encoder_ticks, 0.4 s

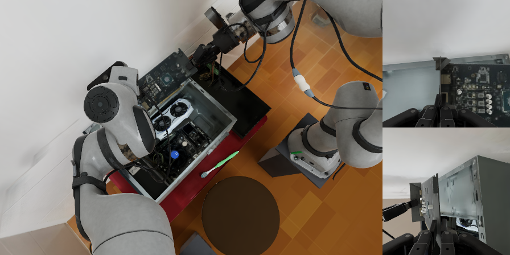R joints 39 -12 -37 -144 75 129 -40, 500 -167 267, 28 82 -49, -7 -50 -87, 11. L joints 0 1 -28 -128 -10 150 -15, 546 41 255, 31 -26 -92, -15 -96 23, 3. Camera 211 123 997, 18 -18 -97, -71 -70 0
2494,1916,1623,411,2899,3514,1590,11,2049,2056,1724,597,1939,3759,1879,3

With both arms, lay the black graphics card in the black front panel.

2426,1835,1605,353,2800,3512,1618,0,2012,2077,1698,632,2017,3747,1770,0
